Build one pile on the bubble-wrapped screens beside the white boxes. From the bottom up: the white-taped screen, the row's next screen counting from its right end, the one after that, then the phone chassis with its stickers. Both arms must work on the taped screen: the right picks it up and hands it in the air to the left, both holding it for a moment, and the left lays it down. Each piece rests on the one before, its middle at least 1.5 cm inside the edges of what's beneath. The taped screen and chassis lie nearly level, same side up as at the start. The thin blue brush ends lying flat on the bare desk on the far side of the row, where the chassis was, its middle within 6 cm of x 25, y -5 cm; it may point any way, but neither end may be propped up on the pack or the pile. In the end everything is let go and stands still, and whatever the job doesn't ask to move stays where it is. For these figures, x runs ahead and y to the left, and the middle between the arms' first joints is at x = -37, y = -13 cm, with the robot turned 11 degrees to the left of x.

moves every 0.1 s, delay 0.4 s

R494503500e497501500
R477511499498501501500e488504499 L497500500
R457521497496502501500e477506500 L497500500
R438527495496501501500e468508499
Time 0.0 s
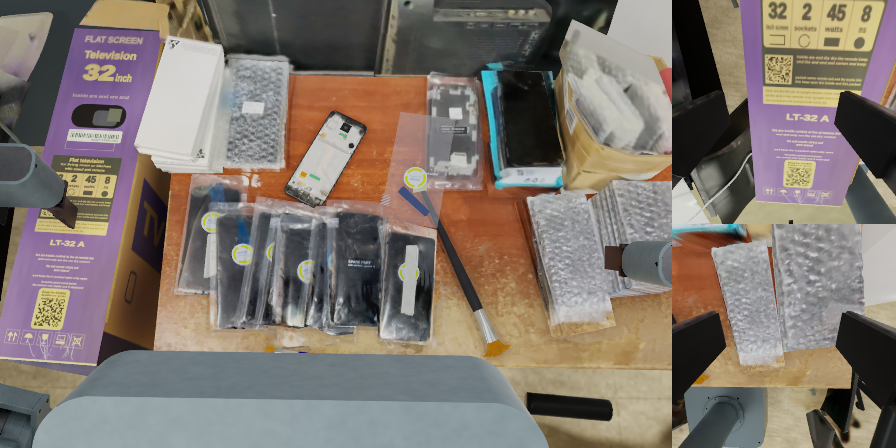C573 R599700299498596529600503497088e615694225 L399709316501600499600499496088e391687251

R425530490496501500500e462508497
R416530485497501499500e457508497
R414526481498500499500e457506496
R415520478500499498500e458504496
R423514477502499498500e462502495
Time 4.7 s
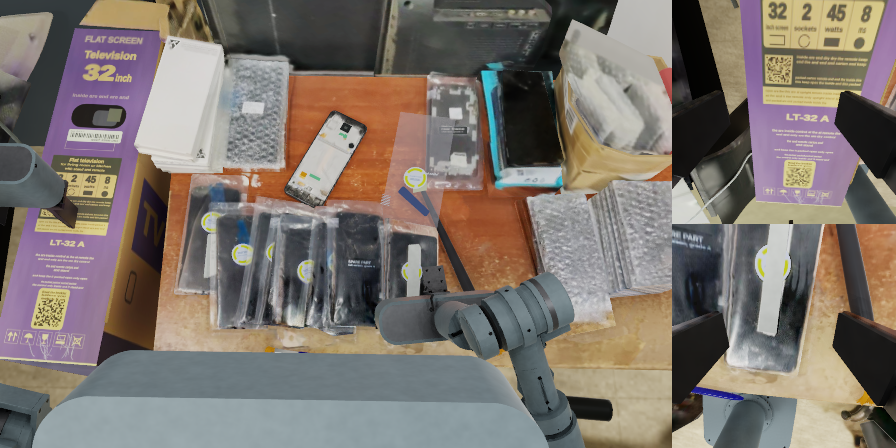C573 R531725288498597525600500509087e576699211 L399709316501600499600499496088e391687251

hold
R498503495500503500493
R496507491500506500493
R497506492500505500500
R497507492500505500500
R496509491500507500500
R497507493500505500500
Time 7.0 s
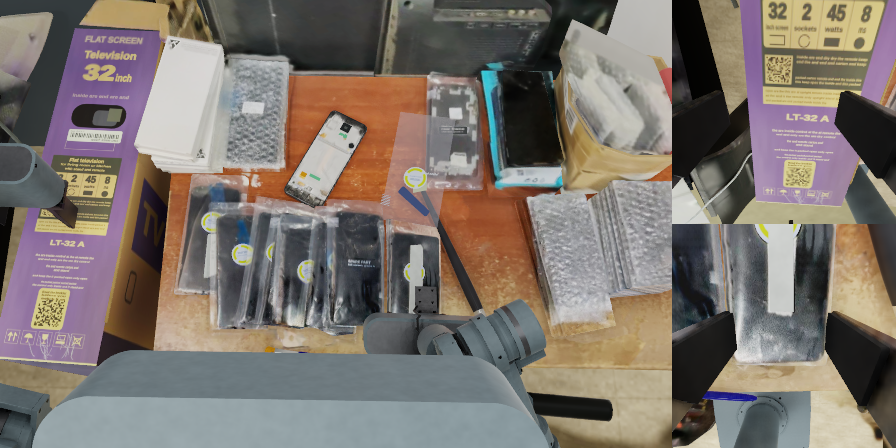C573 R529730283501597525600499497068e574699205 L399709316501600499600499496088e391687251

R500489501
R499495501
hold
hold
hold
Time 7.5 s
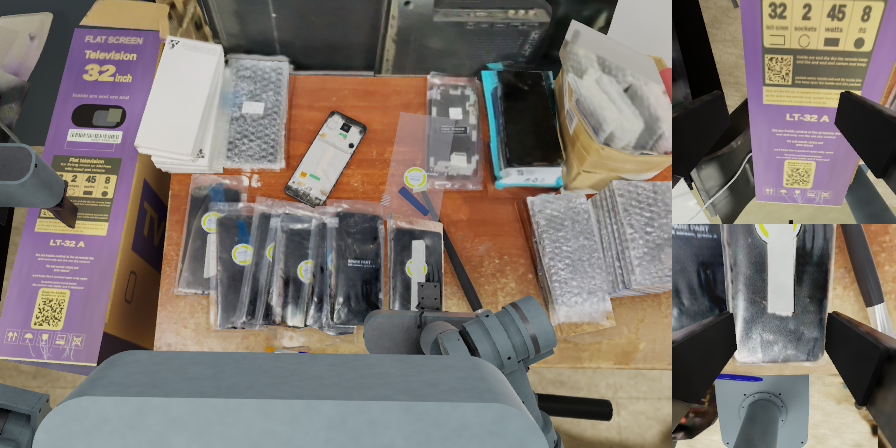C573 R529722283501597526600499497068e572699208 L399709316501600499600499496088e391687251

R500500500500499500490e500500501
R499500502499496500490e499500503
R499499504498492499490e498499505
R498499505498489499490e498499507
R496499506499487499490e498499508
R496498507498484499490e498498510
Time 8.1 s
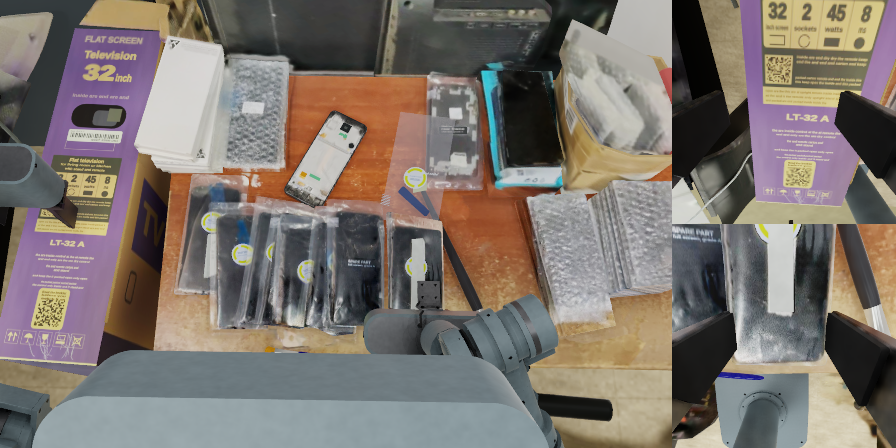C573 R529722283501597525600499499067e572698209 L399709316501600499600499496088e391687251

R495497508498481499490e496497512
R494497510498479499490e496497513
R494496510498478500490e496496514
R494495511498477500490e496496514
R493495510499477500490e496496514
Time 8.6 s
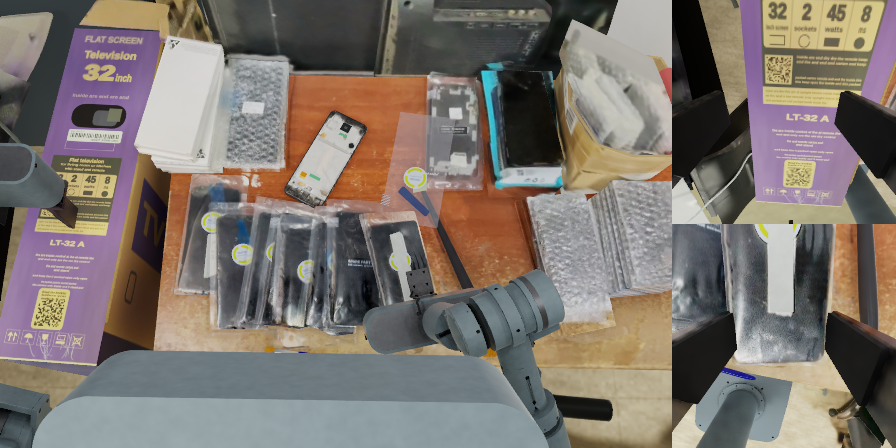C573 R527721286496598521596498528068e570697214 L399709316501600499600499496088e391687251

R492494510500477501490e497496514
R493493510500477502490e496496513
R493493509500477502490e496495513
R493493508501479502490e497495513
R494492508501480503490e497496512
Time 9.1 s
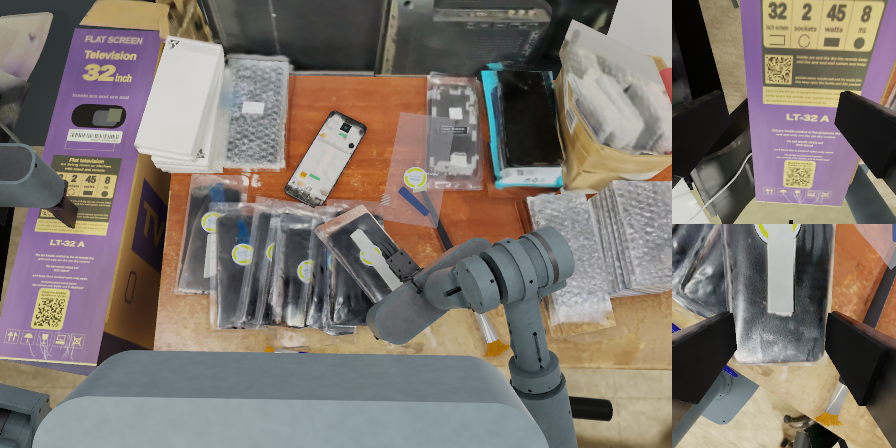C573 R523719292487598514571499570068e568695222 L399709316501600499600499496088e391687251

R494493507501482503490e496496511
R495494507501485502490e497496509
R496495505501488502490e498497508
R497496504501492501490e499498505
R498497502501495501490e499499503
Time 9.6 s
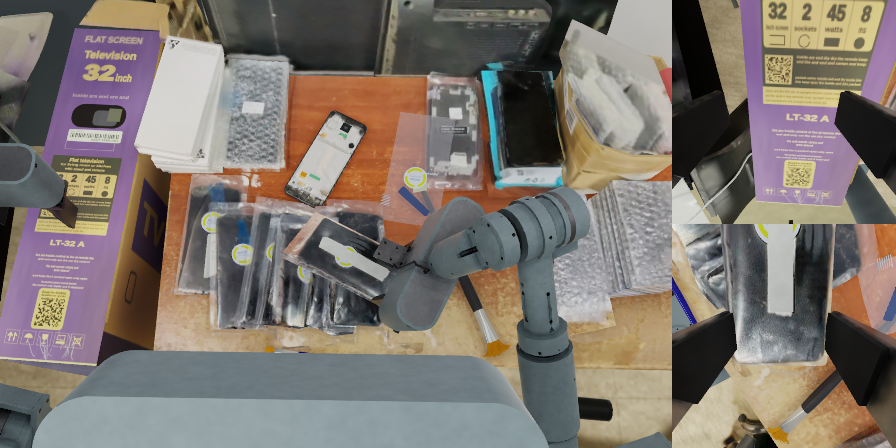C573 R519715296478597509540501592068e567693228 L399709316501600499600499496088e391687251

Re500500501
hold
hold
hold
hold
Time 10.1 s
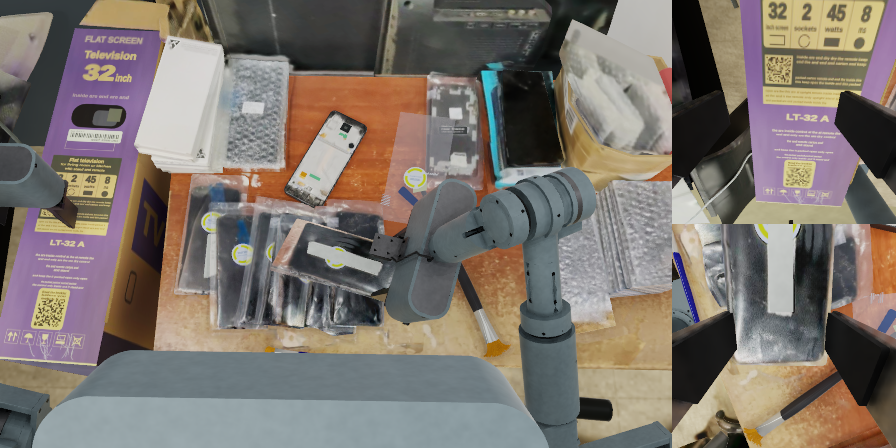C573 R518713297475597507529500596068e566692230 L399709316501600499600499496088e391687252

L505500502500503499500e501500501
L518501507501511498500e503499503
L535501512503520497500e506498506
L551501514504529495500e509497508
L567500514504537493500e512495511
L577499510505541493500e514494513
L584498504506544492500e515493513
L588497496506546492500e516492514
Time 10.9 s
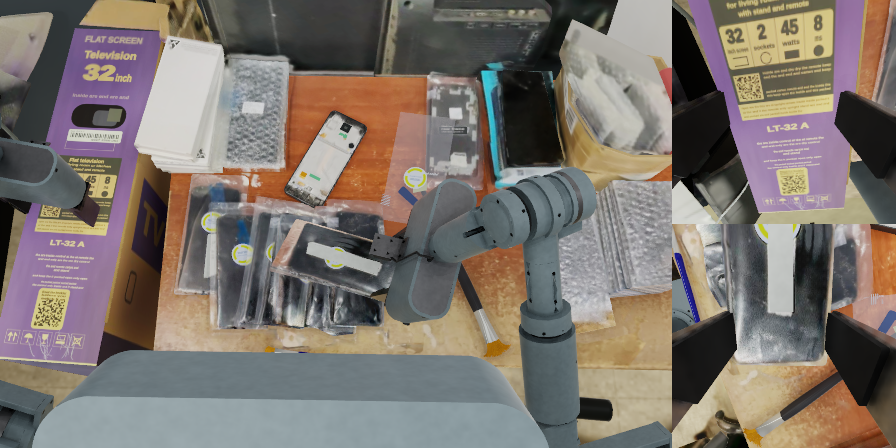C573 R518713297475597507529500596068e566692230 L412709320506600501594495467088e393686254

L586497488507546492500e516492513
L584496481507544491500e517492512
L576497475506540492500e516492512
L564498474505535494500e514492511
L550498475504529495500e513493509
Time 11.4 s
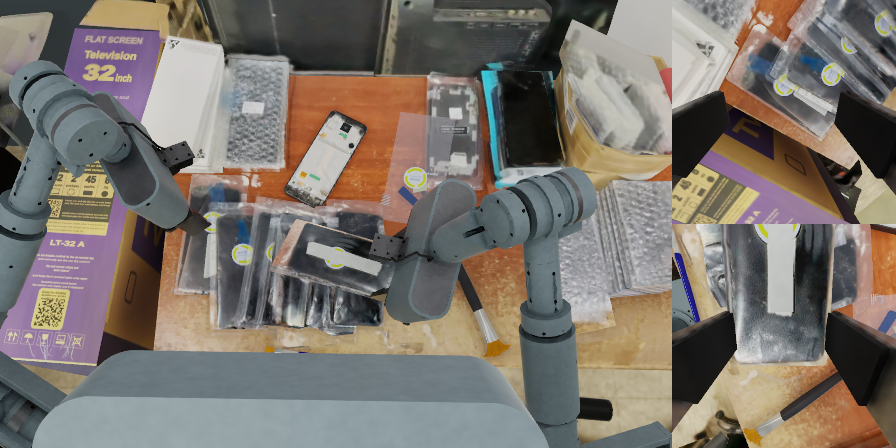C573 R518713297475597507529500596068e566692230 L458708320523597500536491407088e401682261

L536498480503521496500e509495506
L521499488501512497500e505497503
L508500495500504499500e502499501
hold
hold
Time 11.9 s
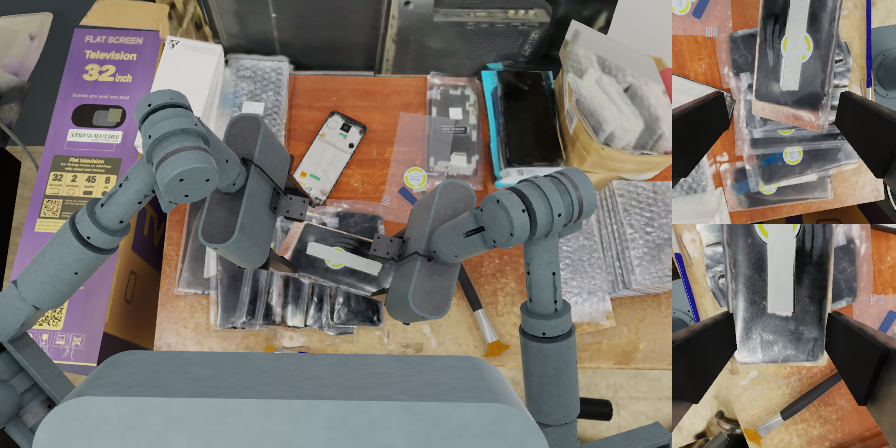C573 R518713297475597507529500596068e566692230 L491707306533594490473499404088e408679265

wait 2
L501503500
L502506499
L502506499
L501505499500499500500e506506492
L500503499e507506492
L502504498
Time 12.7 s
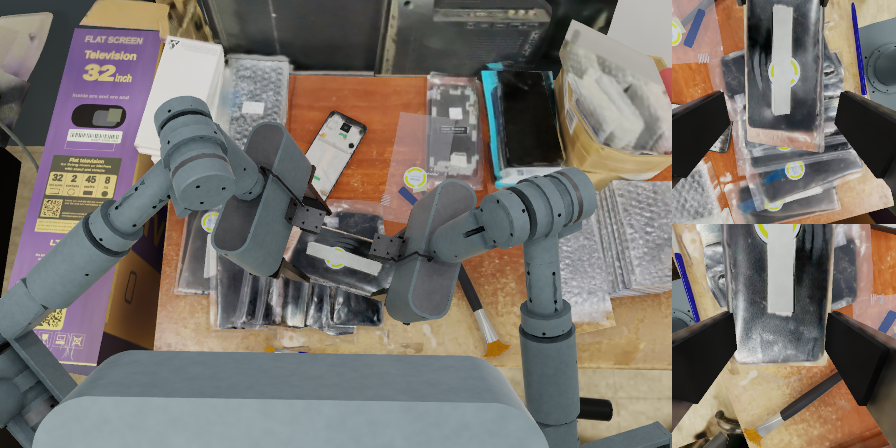C573 R518713297475597507529500596068e566692230 L493708306533594490471500404088e409679265

L502504499
L501504499
L500504500
L500503500
L501503499e504503495
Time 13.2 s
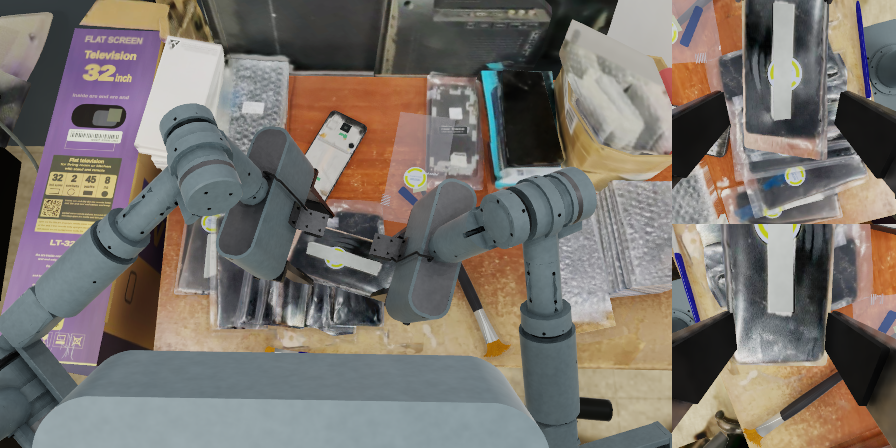C573 R518713297475597507529500596068e566692230 L493710305533594490472500404088e411680263

L501503499e505504495
L501502499
L500502500
L500502500
L500502500
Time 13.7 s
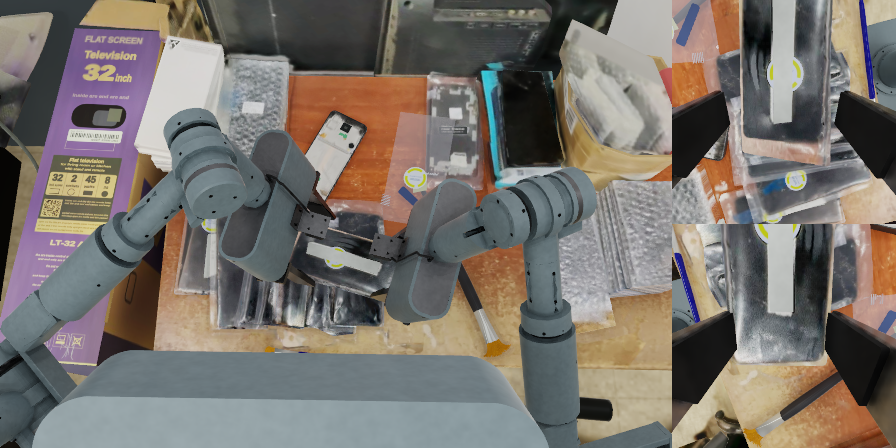C573 R518713297475597507529500596068e566692230 L494711305533594490472500404088e411681262

L500503500
L500503500
L500502499
L500502499
L500503500
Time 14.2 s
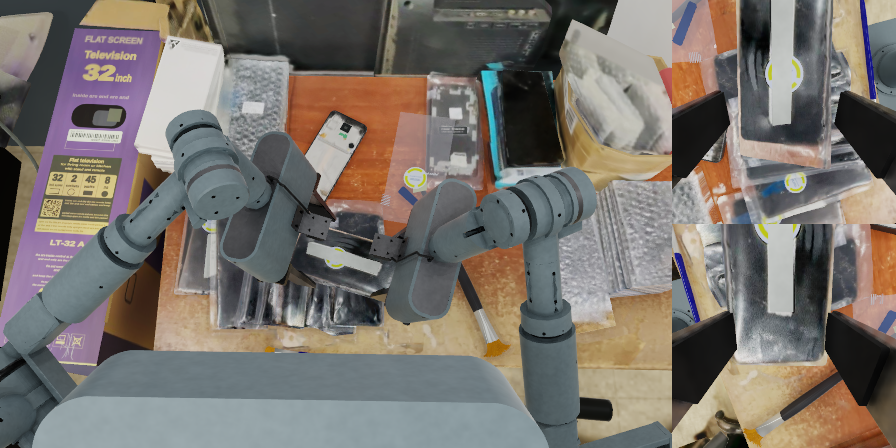C573 R518713297475597507529500596068e566692230 L494713305533594490472500404088e412681261

L500503500
L499502500
L499501500500499500471
L500501500500499500471
L500500499500500500487
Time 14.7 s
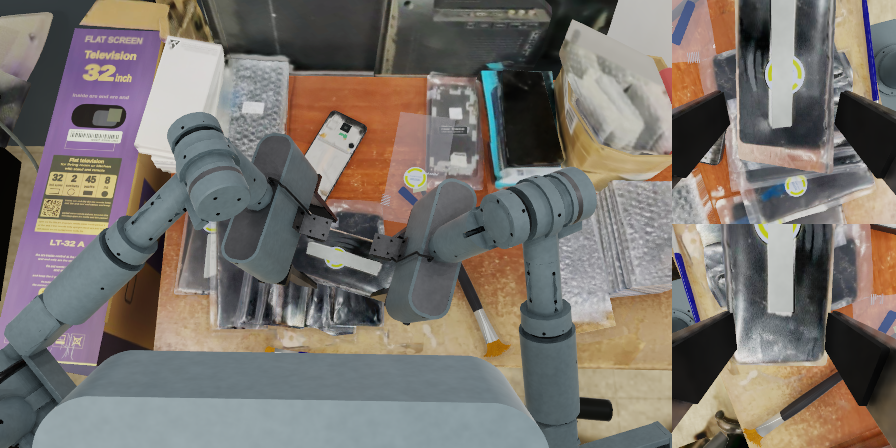C573 R518713297475597507529500596068e566692230 L494713305533594490472500404088e411682261

L500500500500500500491
L500500500500500500491
L500500500500500500491
hold
hold
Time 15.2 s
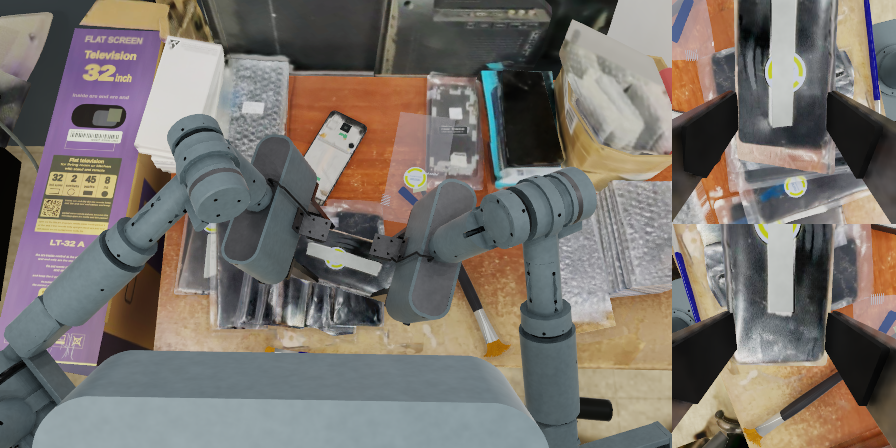C573 R518713297475597507529500596068e566692230 L494714305533594490473500404069e411682260

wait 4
R500500500500500500521
R500500500500500500521
R500500500500500500509
hold
hold
hold
R502495499
R504489498
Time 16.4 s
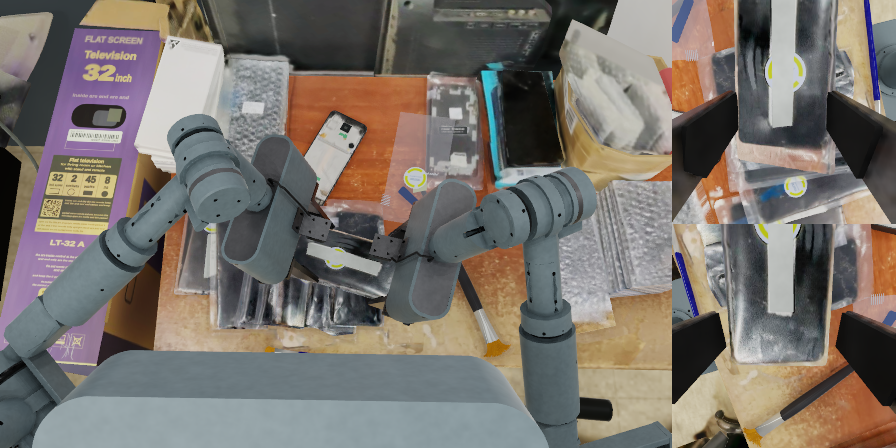C573 R518713297475597507529500596088e566692231 L494714305533594490473500404069e411682260

R504486499
R505487500
R505487500
R503490500
R501496500
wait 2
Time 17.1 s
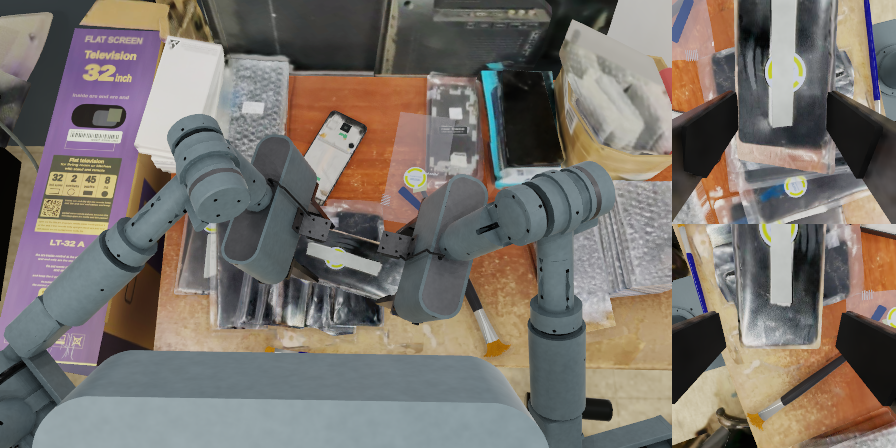C573 R521707297475597507529500596088e566691233 L494714305533594490473500404069e411682260

hold
R515501501499503500500e509502501
R554501501497511502500e533508499
R600497499496520503500e561513496
R628491492498524501500e579512491
R631483483501524498500e583506487
R610479478503520496500e573500486
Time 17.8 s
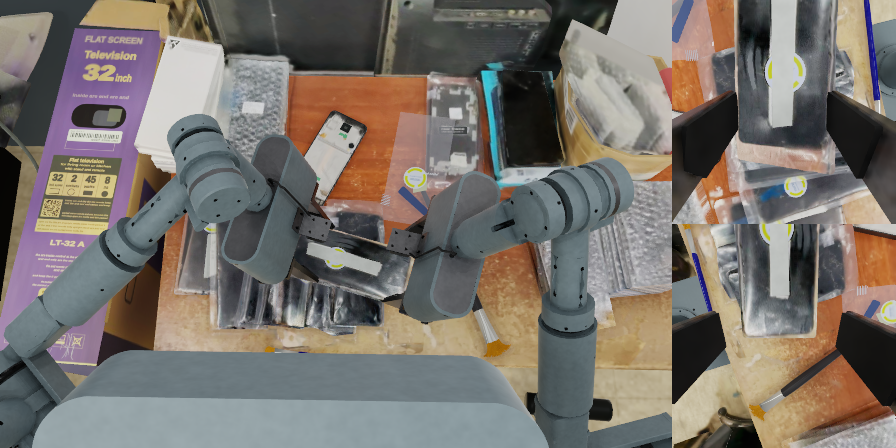C573 R530705297474596507535503594088e574691233 L494714305533594490473500404069e411682260

R570484483503512496500e548498489
R528494494501504497500e519498496
R505499499
hold
hold
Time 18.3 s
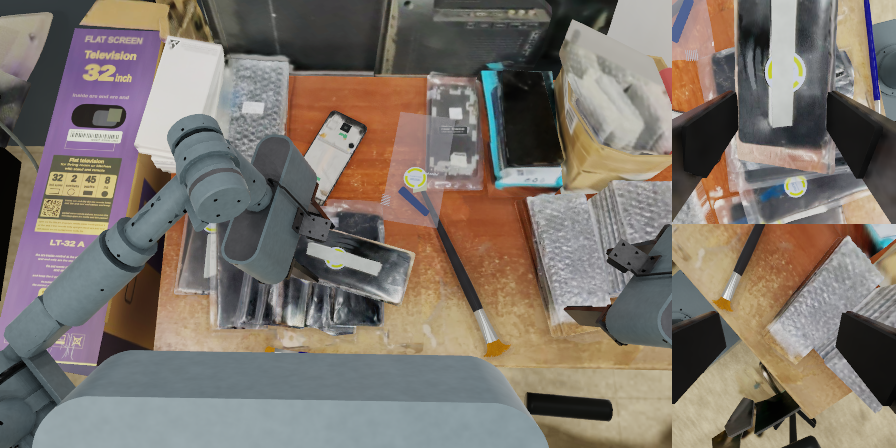C573 R587697287480597517567501575088e605695229 L494714305533594490473500404069e411682260

hold
L500500501500498500490e501500500
L499501506500494501490e502500499
L498503511500489502490e503500499
L496504516500484503490e504501498
L494505521500480503490e506501498
L493505525500476503490e507501497
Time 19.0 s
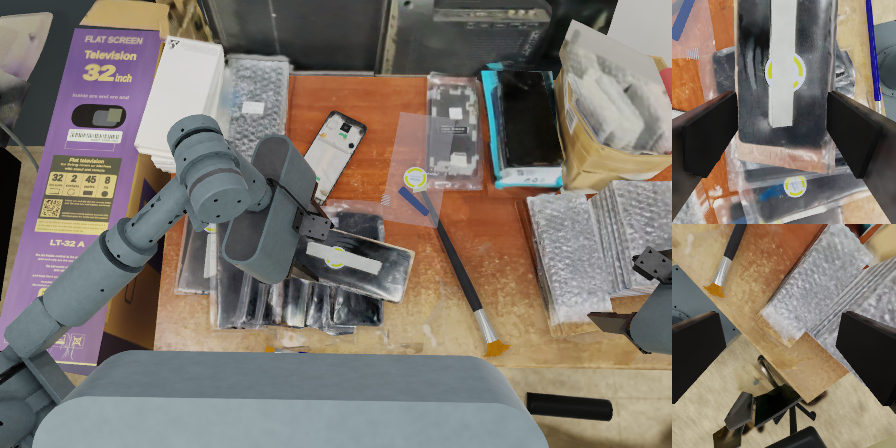C573 R588697287481597517567500574088e608694228 L493714306533594492476500403069e412682260

L491505526500473503490e508501497
L489505529501470503490e508501496
L487505530501468502490e509501496
L486504529501467501490e509501495
L484504528502467501490e510501496
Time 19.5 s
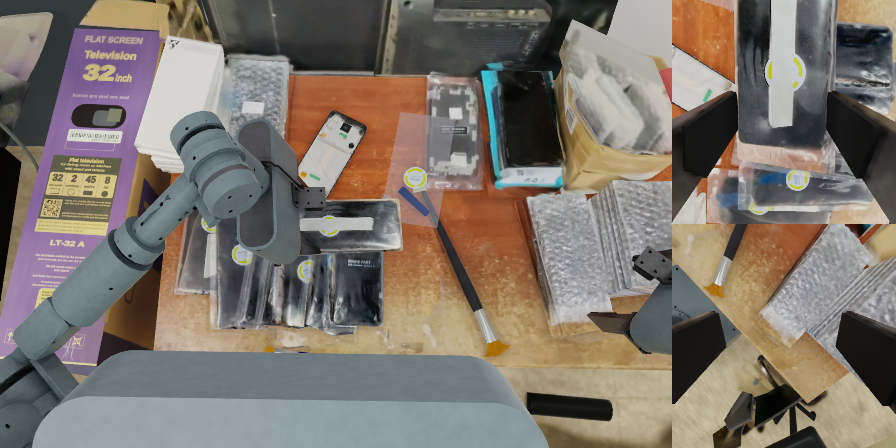C573 R588697287481597517567500574088e608694228 L490717318528596505517500402069e414683259

L483503527503467501490e510501496
L482502526503468500490e510501496
L482501524504469499490e509501496
L482500522504471499490e509501496
L483500519504474499490e508500496
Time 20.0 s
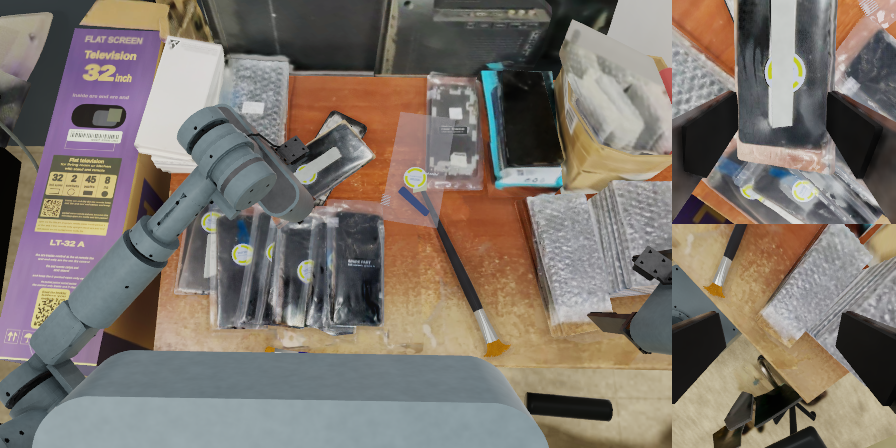C573 R588697287481597517567500574088e608694228 L482719334516596523573504431069e419683257

L485499516505476499490e507501496
L487499512504480498490e506501496
L489499509503485498490e504501497
L491499507503489499490e503500498
L495500504502494500490e502500499
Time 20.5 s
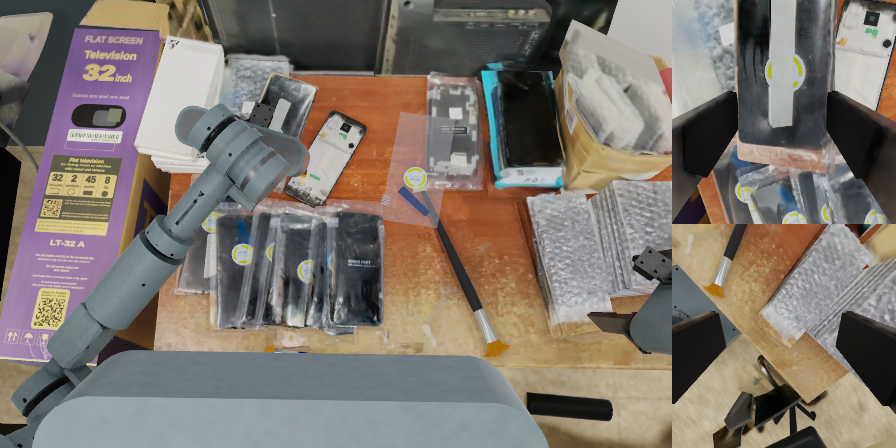C573 R588697287481597517567500574088e608694228 L472719347502593536598505482069e423683255

L498500502e502500500
hold
hold
hold
hold
